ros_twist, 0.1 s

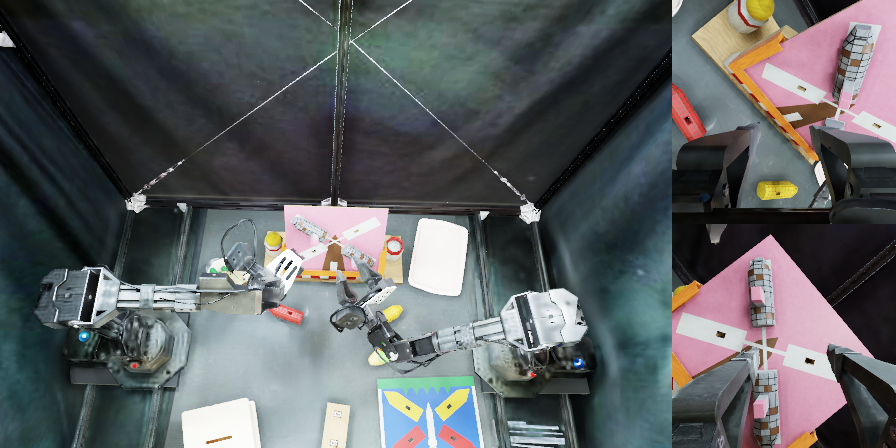R 157 -31 236, 86 50 -2, 36 -60 72, 52. L 141 99 237, 57 -19 -80, 61 -56 56, 38. Camera -217 18 1244, 43 -2 -90, 2 -100 3

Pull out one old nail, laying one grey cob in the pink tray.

right_twist: {linear: {x: 0.091, y: 0.123, z: -0.056}, angular: {x: 0.13, y: -0.22, z: 0.39}}
right_gripper: {position: 0.052}
left_twist: {linear: {x: 0.097, y: -0.035, z: 0.069}, angular: {x: -0.30, y: -0.55, z: -0.54}}
left_gripper: {position: 0.038}
